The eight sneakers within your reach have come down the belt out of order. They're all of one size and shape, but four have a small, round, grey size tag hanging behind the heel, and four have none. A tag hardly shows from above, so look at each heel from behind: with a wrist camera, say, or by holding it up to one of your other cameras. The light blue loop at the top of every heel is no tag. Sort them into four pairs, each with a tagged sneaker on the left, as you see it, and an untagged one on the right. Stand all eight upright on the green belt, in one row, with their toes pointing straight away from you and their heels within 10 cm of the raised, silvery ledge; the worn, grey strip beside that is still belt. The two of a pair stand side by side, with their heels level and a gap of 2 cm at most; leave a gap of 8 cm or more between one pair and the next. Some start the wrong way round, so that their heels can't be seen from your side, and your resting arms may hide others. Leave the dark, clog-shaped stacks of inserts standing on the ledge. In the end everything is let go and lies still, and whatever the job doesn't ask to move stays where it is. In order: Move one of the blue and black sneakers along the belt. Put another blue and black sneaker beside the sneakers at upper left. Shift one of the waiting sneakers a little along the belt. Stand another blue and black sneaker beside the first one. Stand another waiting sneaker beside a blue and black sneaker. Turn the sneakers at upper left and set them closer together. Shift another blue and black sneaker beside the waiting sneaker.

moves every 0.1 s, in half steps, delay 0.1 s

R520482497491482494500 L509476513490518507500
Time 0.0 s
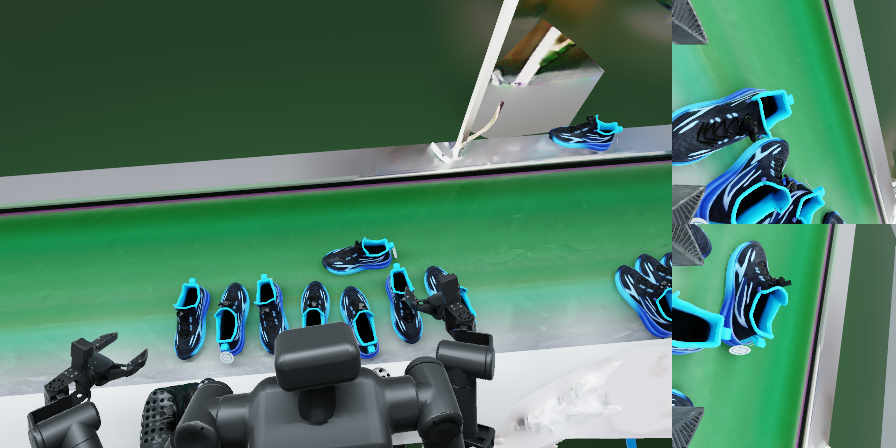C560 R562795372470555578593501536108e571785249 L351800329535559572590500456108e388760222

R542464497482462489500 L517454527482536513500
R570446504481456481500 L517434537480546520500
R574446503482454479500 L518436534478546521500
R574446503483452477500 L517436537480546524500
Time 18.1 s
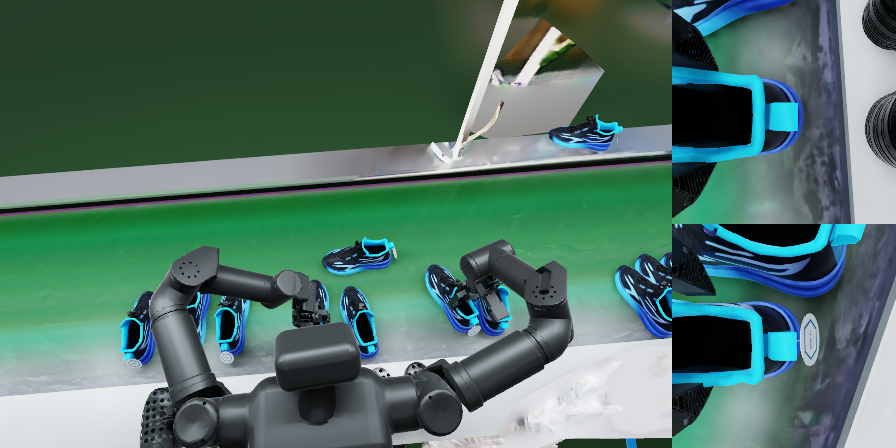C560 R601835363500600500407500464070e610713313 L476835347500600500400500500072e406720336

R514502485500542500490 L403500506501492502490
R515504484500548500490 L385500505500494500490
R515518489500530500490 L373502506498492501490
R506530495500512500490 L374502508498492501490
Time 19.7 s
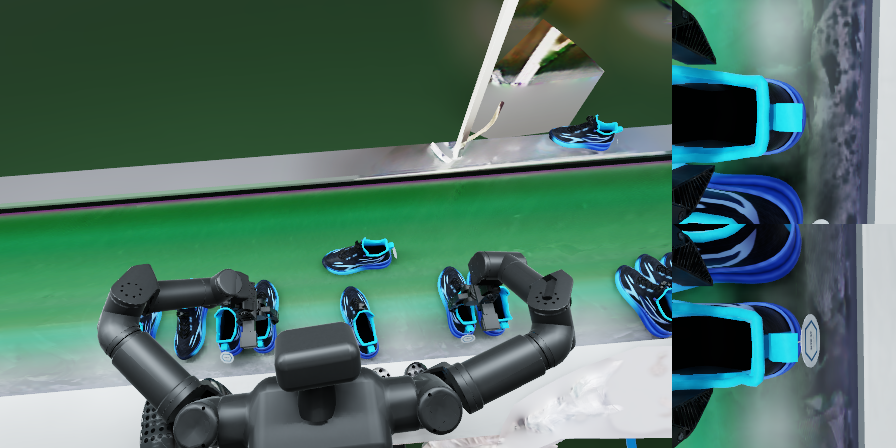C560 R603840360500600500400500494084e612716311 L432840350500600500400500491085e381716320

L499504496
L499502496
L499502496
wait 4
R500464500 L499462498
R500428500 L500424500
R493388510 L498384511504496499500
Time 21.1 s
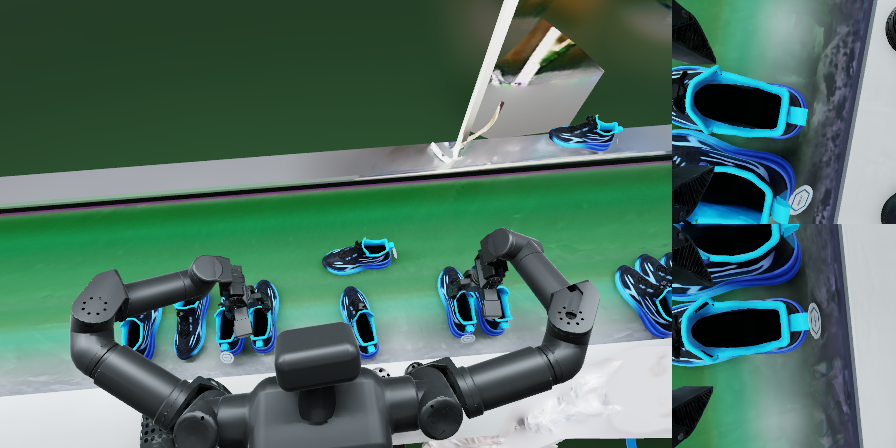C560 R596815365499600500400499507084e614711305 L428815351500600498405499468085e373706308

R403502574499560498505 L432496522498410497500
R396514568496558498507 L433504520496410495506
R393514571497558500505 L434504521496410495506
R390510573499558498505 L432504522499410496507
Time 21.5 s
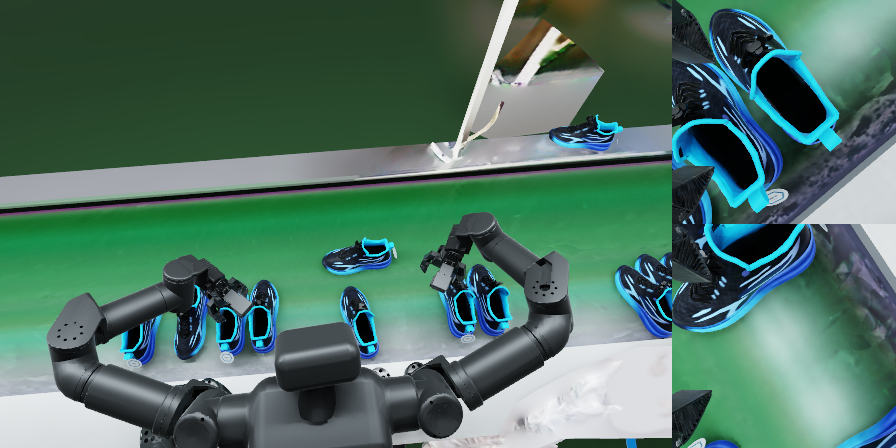C560 R576814382499600500414499551090e606706317 L413814355505600496446499416088e366710296

R390510573499558498500 L432502525502410496500
R385510574499556498505 L432502522501410494500
R387510575499558498500 L433502524501410494500
R386508578500558500506 L430502526502410496500
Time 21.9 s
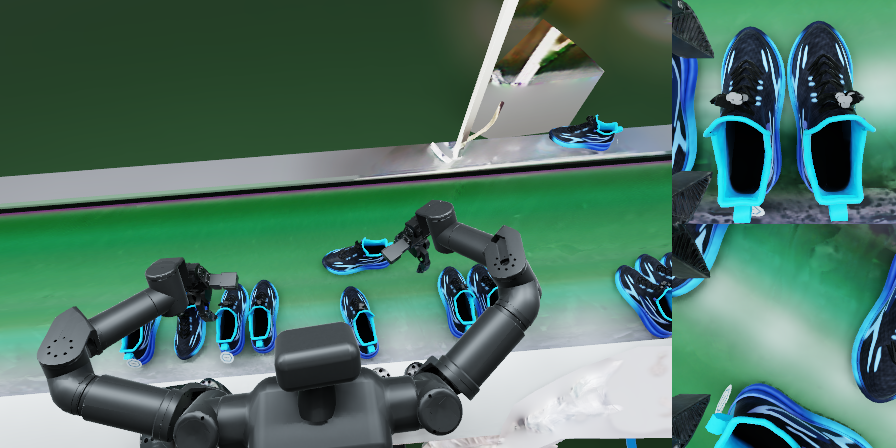C560 R554815398500600500446500584095e591706333 L400815359510600500510499401093e363714291

R385508579500558500500 L430502526502410496500
R394508572500552500500 L430502526505410496506
R404506565503546500500 L427502526505410496506
R447504536501526502500 L426502524505410496507
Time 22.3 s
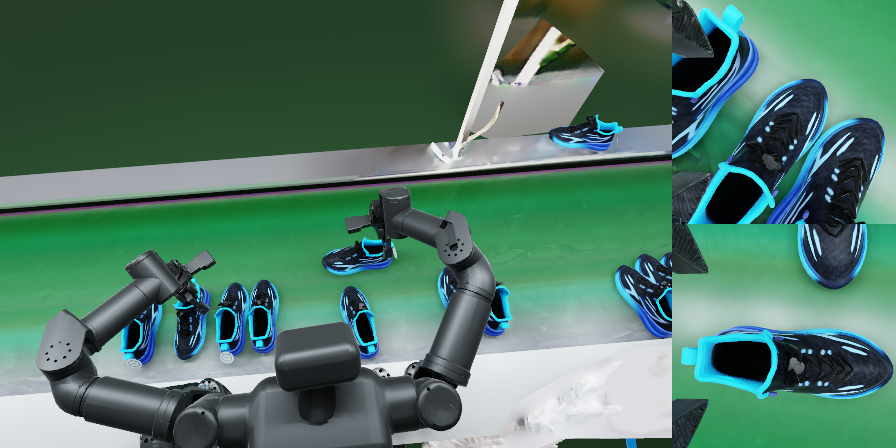C560 R533817413500600500485500599100e571711345 L386816364510599509570499428095e363716291

R478502511 L424502525504410499500
L432502522504418499500
L437502522504424499500
L462502513502456499500
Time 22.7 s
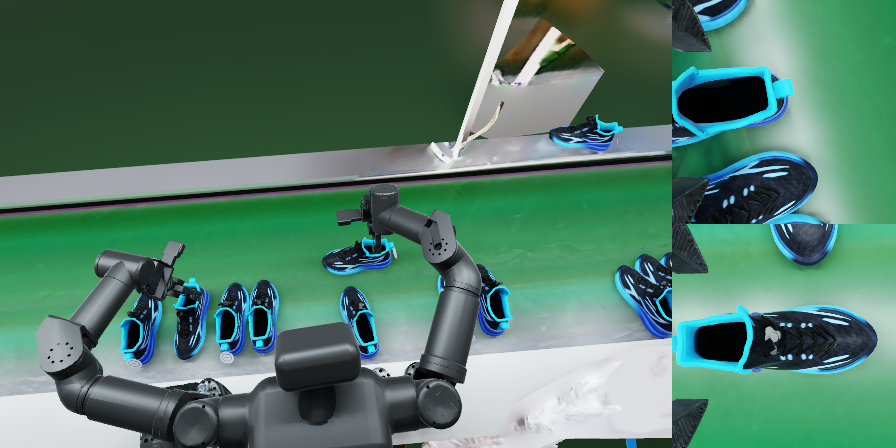C560 R528817416500600500492500600100e564713347 L373817369503599516599500483101e363719292

L482500503500488500500
hold
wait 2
R500528500 L498526501
R500558500 L500556500
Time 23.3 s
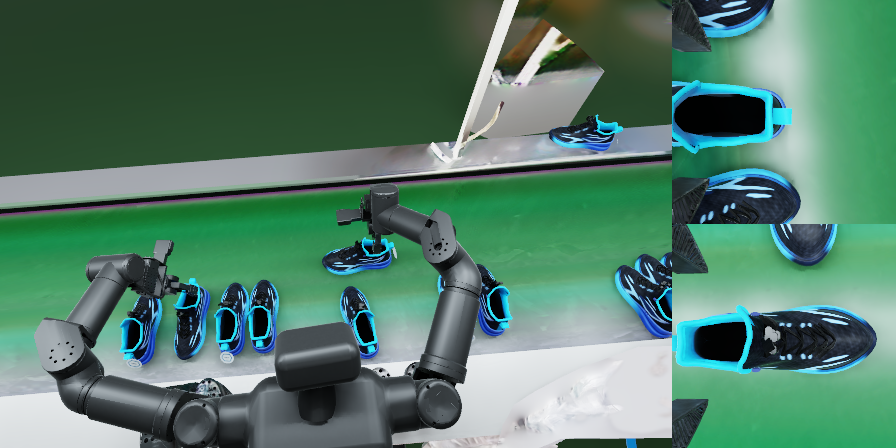C560 R528818416499600500492500600100e564715347 L369818370501598518600499495101e363720292

R500580497 L502578493
R499584496 L500584493
R500580497 L499582491
R500576497 L499578491
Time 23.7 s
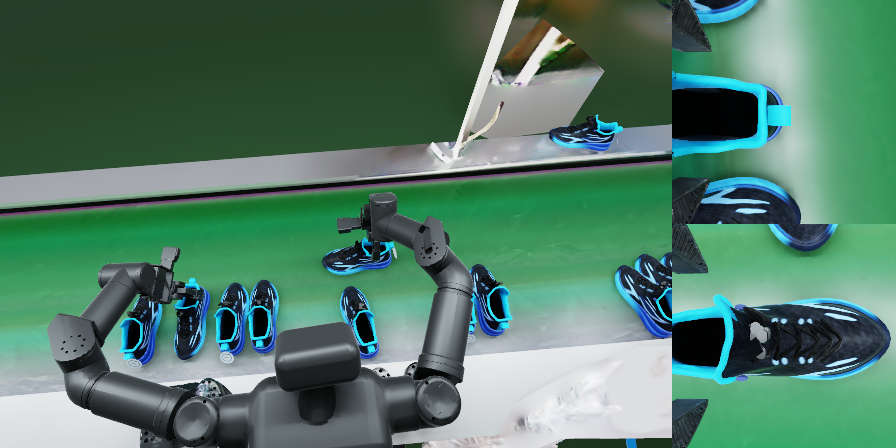C560 R528832416499600500492500600100e561723348 L369832370502598518600499495101e364724295

R499546498500498497460 L499546491498500501460
R499520498500498497460 L498518494498500501460
R500504503502500499460 L497504500500500500460
R501504502500500500460 L497506500500500500460
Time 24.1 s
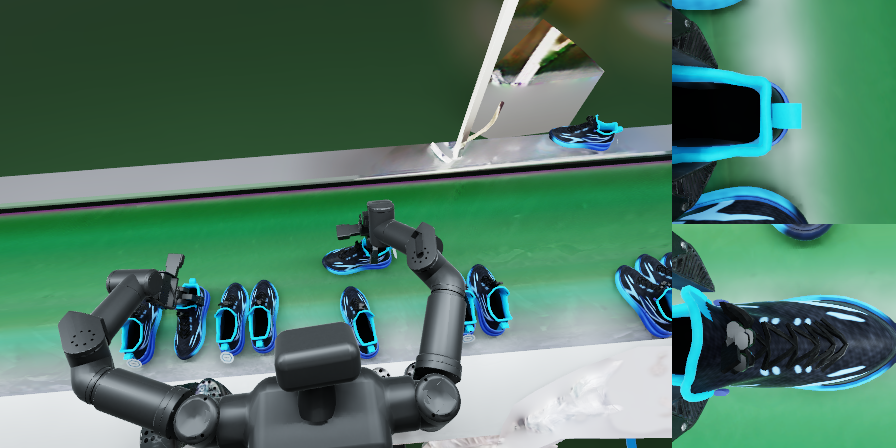C560 R528840416500600500491500600074e558729348 L369840369501598517600499495073e365726297

R501484502500500500460 L498486501500500500460
R501462502500500500460 L498464501501500502460
R501468504502500499460 L498470501501500502460
R500482507 L500484507
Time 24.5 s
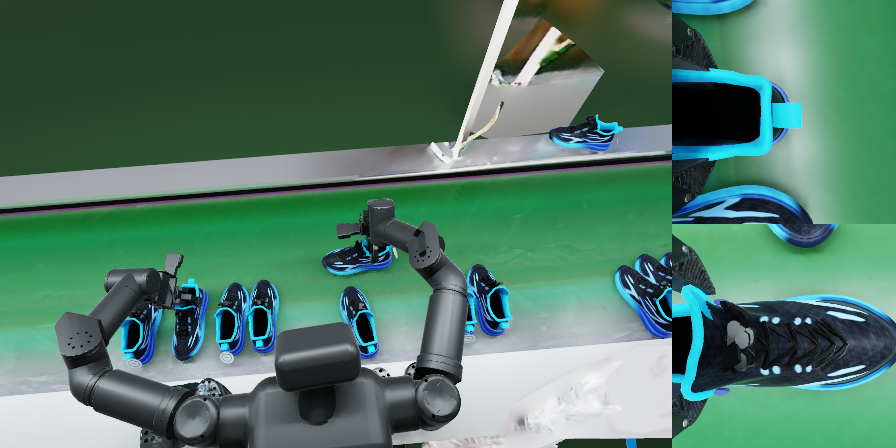C560 R528837415500600499491501600071e559727348 L369837368501599517600500495068e365726296

R500496503 L501496504
R501496504 L500496503
R501496504 L500496503
R501496504 L498496504
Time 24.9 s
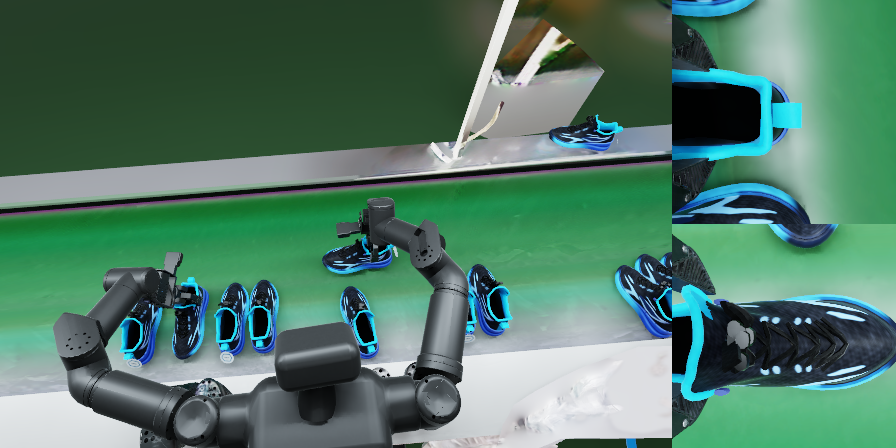C560 R528836416500600499491501600071e559726348 L369836369501599517600500495067e365725296

R501496504 L500498503
L500498503
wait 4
R498458497 L500454500
R495416494500504500490 L500410500500504500490
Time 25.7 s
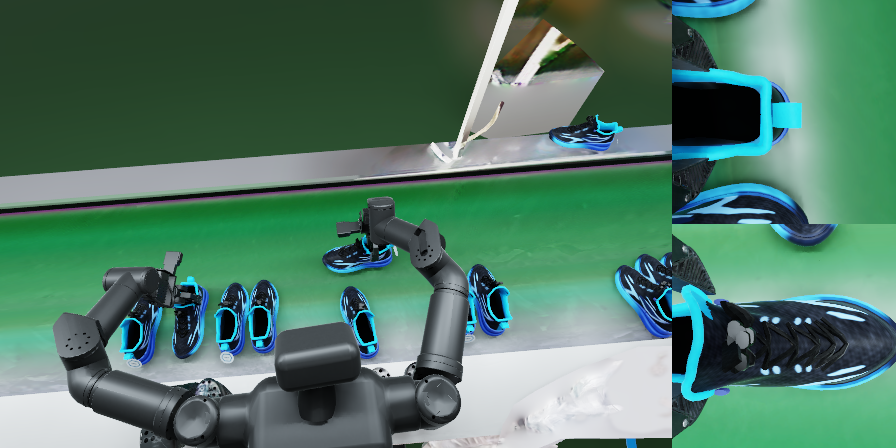C560 R528834416500600500491500600071e560724348 L369834368501599517600500495067e364724295

R483382487501514502490 L498372507504514499490
R472372476501522502490 L498358504504522499490
R455380451501534502490 L494364495503546500490
R446392436502544503490 L490376490503568500490
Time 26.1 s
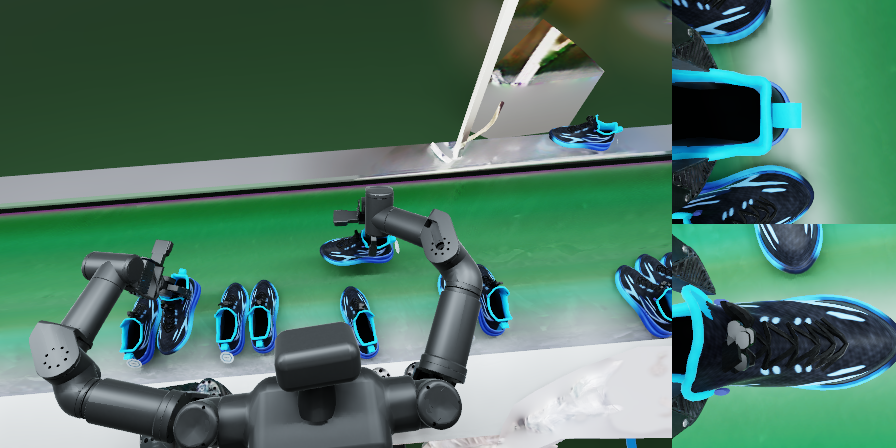C560 R526813411501600499506501600071e564712347 L368811367504599516598499482067e362718289

R432420414501556502490 L490420475500586500490
R424438402501564502490 L488450469500596500490e482510421
R444470434498534504490 L494474465497580502490e486516436
R439486420496544505490 L493488450494592502490e488526432
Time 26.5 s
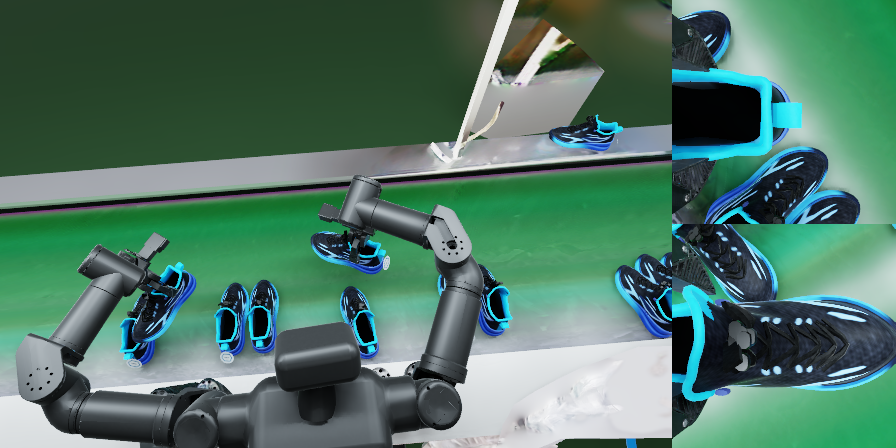C560 R515799396501600501543498590071e563707347 L366798367511598517582501443067e360716281

R428490401498566501490e485452496 L491498450494600502490
R410490373498590501490e497416485 L484506455497596502490
R404482355499614496490e506402478 L480506463498592501490
R414480335496638491490e514408475 L478504467500592500490
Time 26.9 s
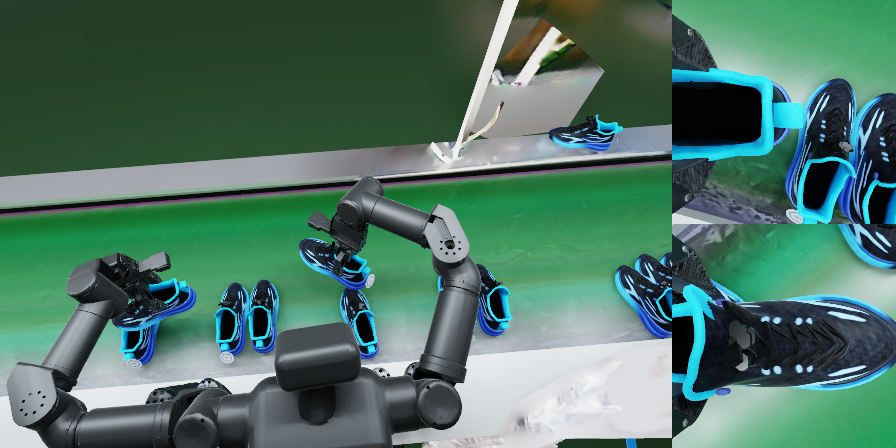C560 R502799384493600501557503582071e562708347 L364796359517598505527500404067e359720271

R433486314489656481490e546502489 L477506465498592501490
R472536320481650474490e534550500 L476506463498596501490
R508588318470634470490e516586508 L476504463498598501490
R530640337469598471490e497614512 L474504462497600502490e516472583
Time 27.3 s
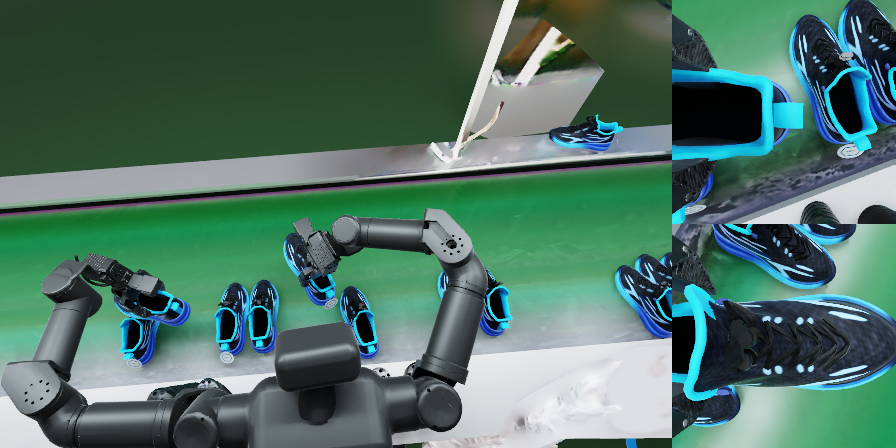C560 R482798371486599510590508543071e564707346 L361796353517598494464501407067e359719276

R532670370475566476490e485630511 L476504463497602502490e524474594
R520674411482532486490e478628504 L474504462497602502490e529482598
R503652450489506495490 L476504460496602501490e533474585
R496602488 L484530467496586501490
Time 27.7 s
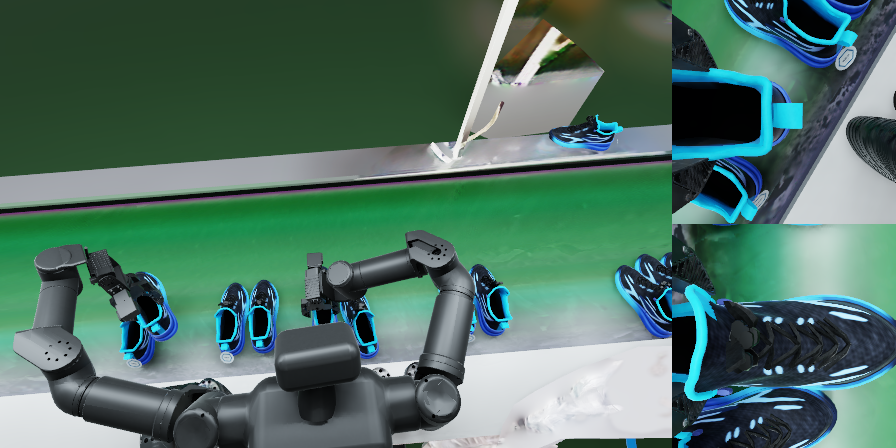C560 R485827353500600501600500507071e562726348 L356797347508599486414500449067e363714291

R502572489 L485552469494582499490e512480523
R500538493e501540492 L486598471494564499490e505508514
R500518493e509534491 L489638478494548499490
R495508494498500501514 L494668485494534499490
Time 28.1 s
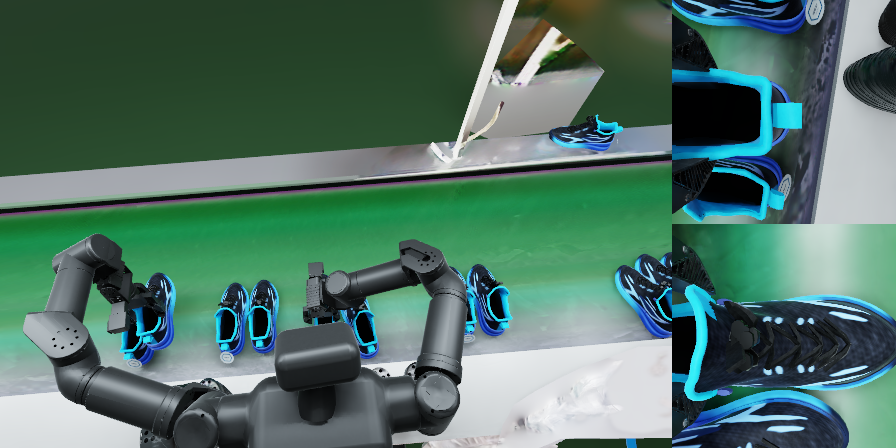C560 R486839352501600501600499507071e559735347 L354808344502599485402499481067e366713297

R495504496500500503514 L504670485496518498490
R495502496500500503512 L506622481494506499490e518536534
R498502494498500501506 L497582482e517524530
R498502494 L495542489
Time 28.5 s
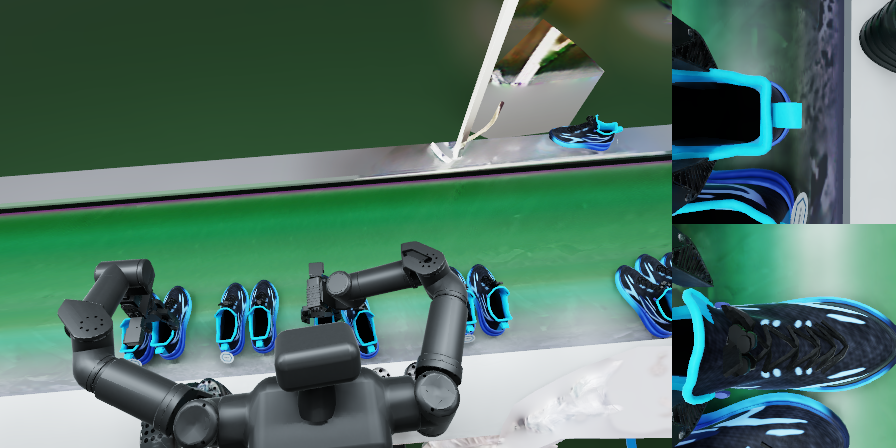C560 R485840353500600501600500506083e560737346 L354836344502599484400501493067e368722303

R500502493e505518494 L496520488
R499502496e505518494 L498508494498500501519
R499502496 L498508494498500501519
L498506497498500501516
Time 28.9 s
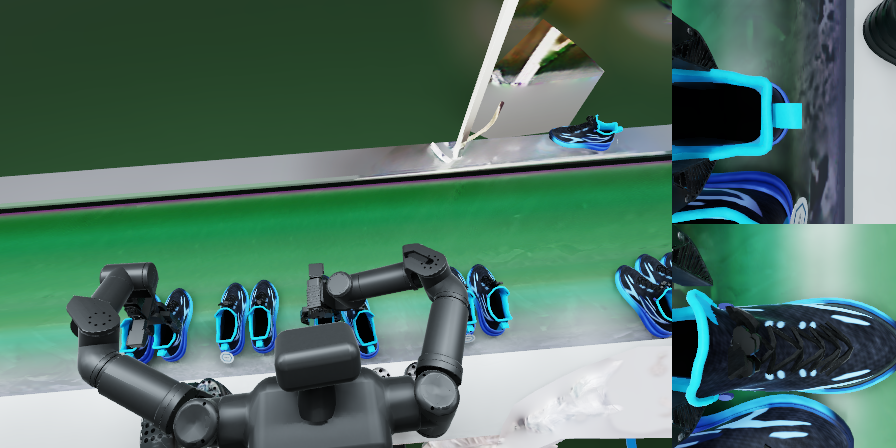C560 R485840352500600500600500506084e561739346 L354839343501598483400500493073e369723305

L498504494498500501507
L498504494
L497504492
L498504494
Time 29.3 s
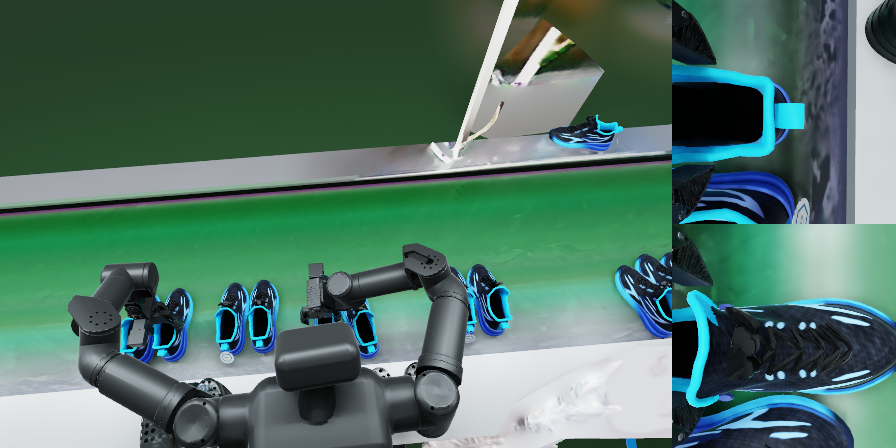C560 R485840352500600500600500506084e561739346 L354840343501598483400500493084e369723305

L498502494
L499502496
hold
hold
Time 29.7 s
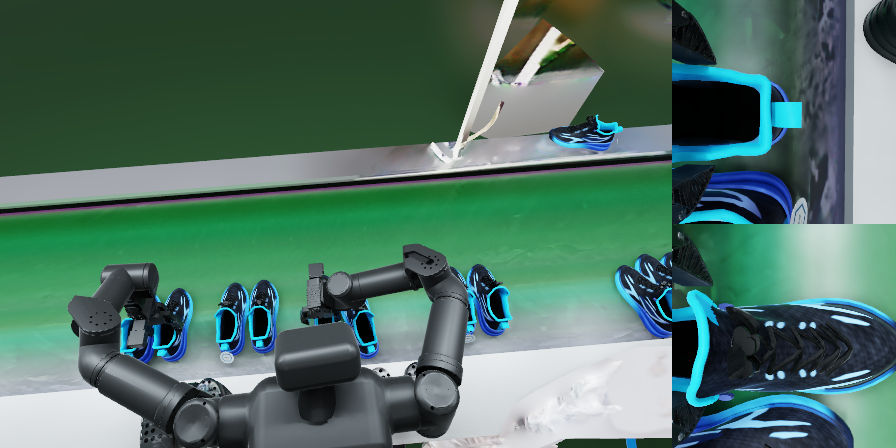C560 R485840352500600500600500506084e561738346 L354840342501598482400499493084e369723304

hold
R500466500 L500462500
R500432500 L500424500
R497390502 L501384512503498498500
R498370504 L506362515503496498500
R541402495504492502506 L503358520506464498500
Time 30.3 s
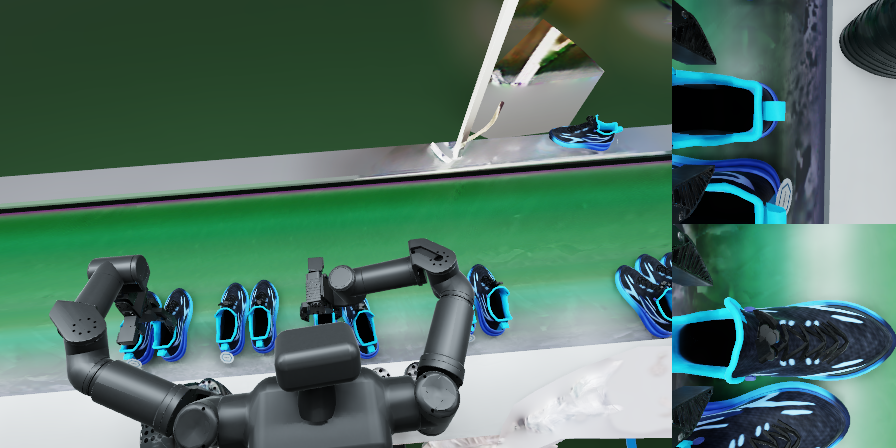C560 R486825351501600499600499506084e566733345 L353824340501598480400499492085e367717300

R586442482504484502506 L500362524506434498500
R622486470499480498512 L487372519506412498508e502434479
R628508468500480500509 L485372516503398498508e498414457
R612516470500484500511 L476358515503382500509e495398422
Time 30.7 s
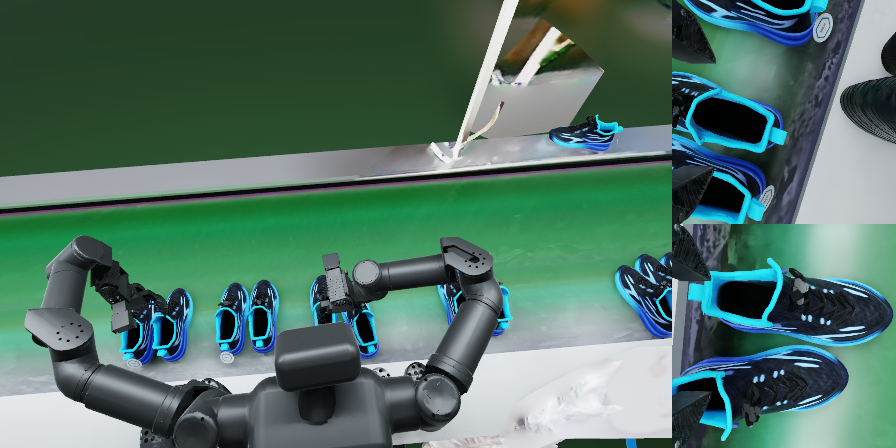C560 R504815347500600501598500518093e582725340 L356803344510598484409502458088e366708296

R593512472499488498507e571478448 L471344511502366499506e495386392
R551504485499494498500e536480474 L471334501499356496507e507374374
R516500495 L476334490500352493505e526364372
L481354481499372491506e540374389
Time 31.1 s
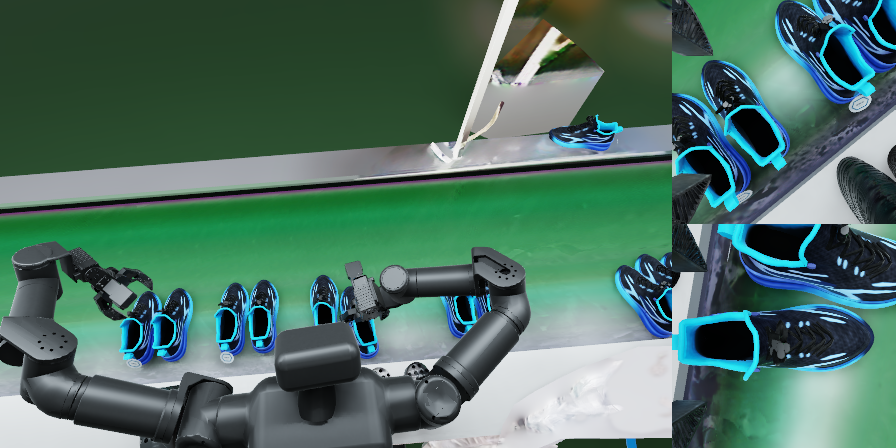C560 R519817344501600501597499525101e595722332 L354782350515599497453504412097e367692284

L486384481501398494500e549396417
L493442490501454502500
L500484497501492502500
hold
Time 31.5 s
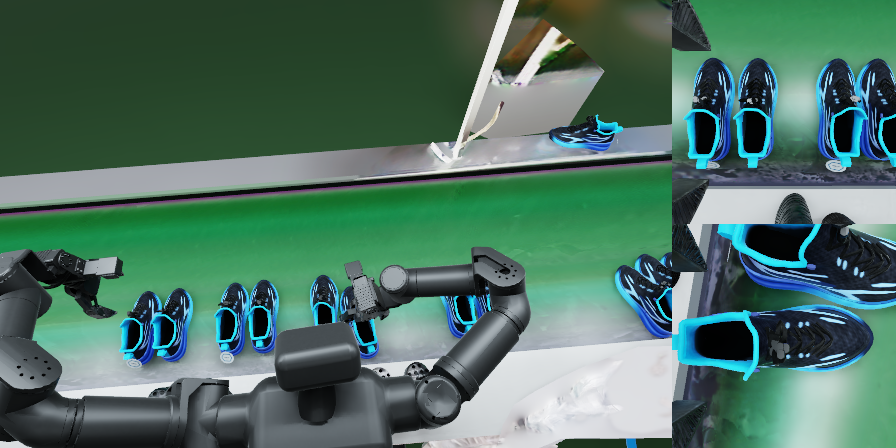C560 R519817343501600501597499525101e595722332 L351763347517598506507504400102e373675271

hold
L502496503
L502496503
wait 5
R500528500
R500558500
R505578496
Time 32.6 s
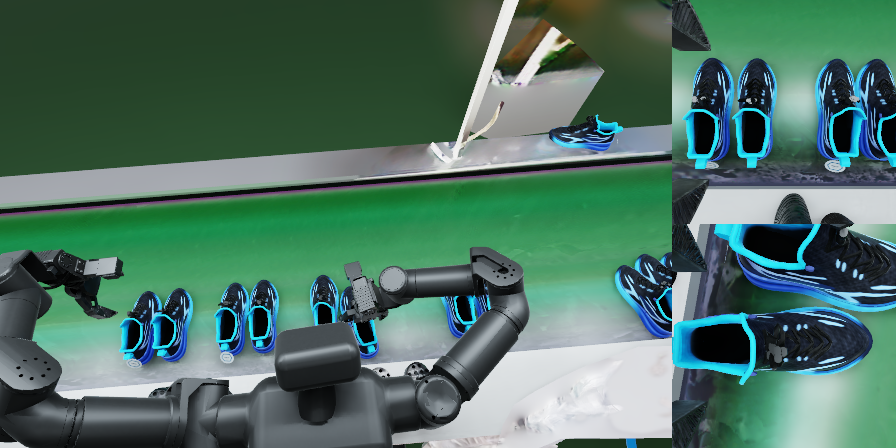C560 R518820344500600501597500526101e594723332 L351763347517598506507505400102e373675271

R505582496
R504580495
R504576495
R504546495497500500460
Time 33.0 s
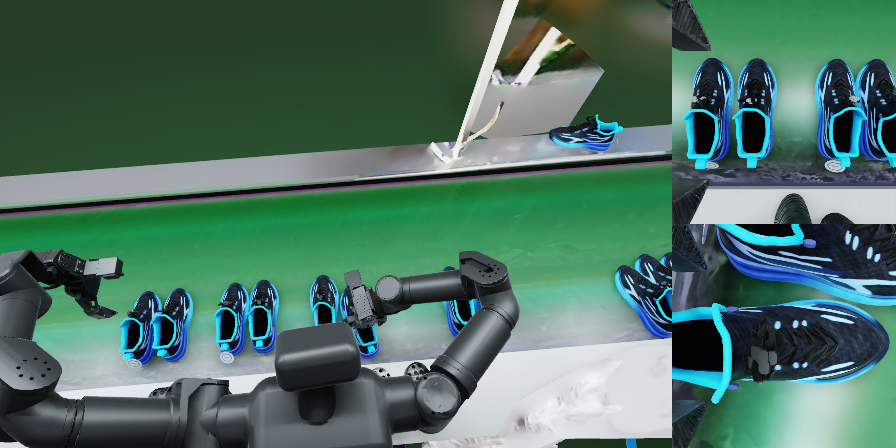C560 R518836344500600501597500526101e591730334 L351763347517598506507505400102e373675271

R505518496499500498460
R503506500500500500460
R503506500500500500460
R498484514501500502460
